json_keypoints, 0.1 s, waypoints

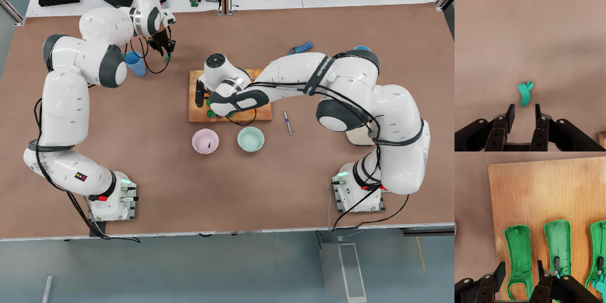R 342 51 40, -1 0 -100, 100 -4 -1, 50. L 680 321 46, -1 0 -100, -19 -98 0, 34. Camera -230 25 1098, 33 0 -94, -4 -100 -1
{"right": {"points": [342.8, 51.1, 159.5, 307.1, 52.4, 39.8, 376.6, 49.2, 39.2]}, "left": {"points": [680.7, 321.2, 165.8, 674.9, 294.7, 45.9, 685.3, 347.3, 45.7]}}

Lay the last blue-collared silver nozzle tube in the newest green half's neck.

{"right": {"points": [342.9, 50.0, 177.9, 307.3, 50.8, 58.1, 377.0, 47.8, 57.7]}, "left": {"points": [680.1, 321.2, 165.6, 674.4, 294.7, 45.7, 684.7, 347.5, 45.6]}}
